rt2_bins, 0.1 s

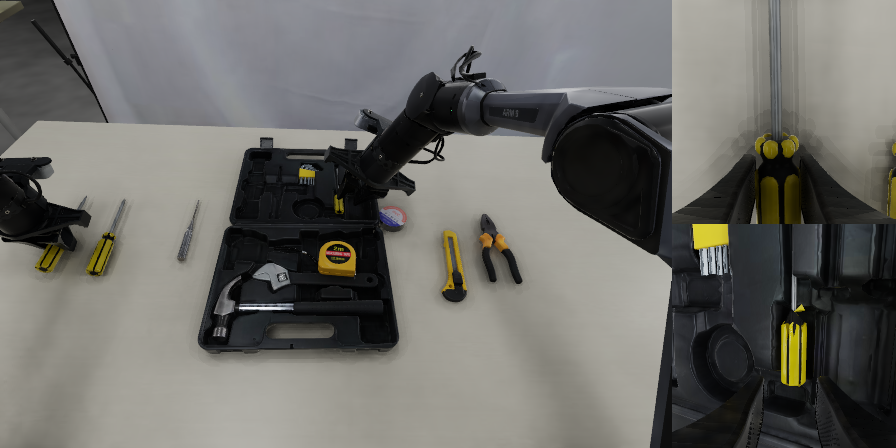R 453 -67 59, 17 43 -89, 2 -90 -43, 27. L 361 413 18, 19 0 -98, 8 -100 1, 22. Camera 17 -23 472, 66 -3 -75, 0 -100 4

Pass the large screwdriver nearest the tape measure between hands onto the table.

0 128 128 128 128 128 128 187 128 128 128 128 128 128 255
